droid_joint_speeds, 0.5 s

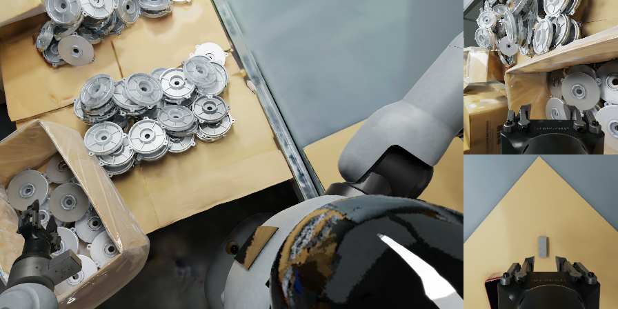R joints -67 -35 -85 105 149 -9 -30, -156 -607 128, 0 -1 -100, -96 -27 0, 37. L joints -7 -7 61 -123 7 21 28, 521 227 252, 70 -32 -64, -58 26 -77, 57. Camera 105 37 1026, 19 -24 -95, -79 -62 0

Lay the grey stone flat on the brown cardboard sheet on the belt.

[0.00, 0.01, 0.00, 0.00, 0.00, 0.00, 0.01, 0.63, 0.00, 0.00, 0.00, 0.00, 0.00, 0.00, 0.00, 0.43]
